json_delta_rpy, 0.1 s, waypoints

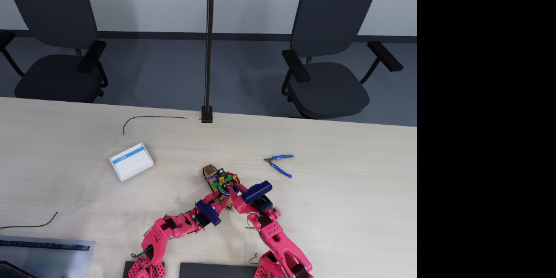R 217 -65 153, 77 46 -44, -51 86 1, 18. L 228 -43 98, 70 -72 3, -71 -70 -4, 10. Camera -105 24 878, 57 0 -82, 4 -100 3

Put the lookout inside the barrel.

{"right": {"position": {"x": 6.0, "y": 0.3, "z": 0.0}, "rotation": {"roll": 0.2, "pitch": -0.4, "yaw": 0.0}}, "left": {"position": {"x": 0.9, "y": -0.1, "z": 0.2}, "rotation": {"roll": 0.2, "pitch": 0.2, "yaw": 0.1}, "grip": 0.00}}
